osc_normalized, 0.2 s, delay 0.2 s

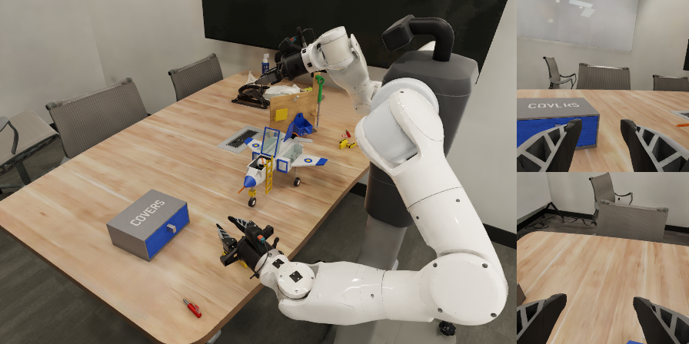R 460 -94 381, 87 20 -45, 22 -98 -1, 60. L 327 316 150, 93 -35 4, -36 -93 10, 34. Camera -65 823 744, 42 -71 -56, -86 -51 0

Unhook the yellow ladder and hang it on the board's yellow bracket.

[-0.089, 0.094, -0.109, -0.026, 0.044, -0.011, -0.42, -0.060, 0.011, -0.076, 0.074, 0.132, -0.024, 0.20]
